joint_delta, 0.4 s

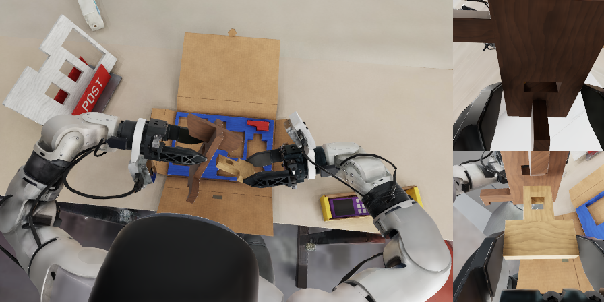R joints -57 -62 64 8 86 25 70, 222 -37 123, -31 94 -12, 70 14 -70, 60. L joints -32 60 -11 -10 95 -59 46, 236 54 159, 6 -98 -19, 70 17 -69, 64. Camera 83 -21 684, 29 6 -96, 19 -98 0

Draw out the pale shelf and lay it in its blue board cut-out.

R517486500516484469542478 L492559474521493524555459
